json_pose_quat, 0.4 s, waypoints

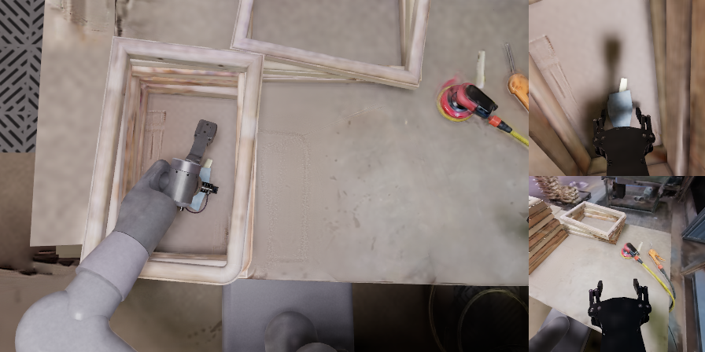R 359 -440 303, 76 29 -58, 36 -93 0, 71. L 453 290 34, 9 -3 -100, -27 -96 0, 71. Camera 340 198 1164, 12 -7 -99, -2 -100 7
{"right": {"position": [0.359, -0.440, 0.303], "rotation": [0.080, -0.875, -0.162, -0.449], "gripper": 0.071}, "left": {"position": [0.453, 0.290, 0.034], "rotation": [0.007, 0.990, -0.135, 0.044], "gripper": 0.071}}

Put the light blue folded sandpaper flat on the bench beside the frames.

{"left": {"position": [0.452, 0.291, 0.011]}}
